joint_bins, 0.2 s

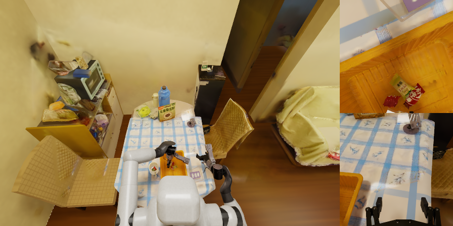R joints -10 28 3 -126 40 58 -12, 454 -246 166, 79 16 -59, 18 -98 -2, 71. L joints -91 3 126 -68 -41 33 -50, 439 18 36, 0 0 -100, -95 32 0, 34. Camera -78 46 1254, 68 -3 -74, -3 -100 1

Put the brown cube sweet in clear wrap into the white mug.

128 128 128 128 128 128 128 255 110 151 113 98 140 140 111 0
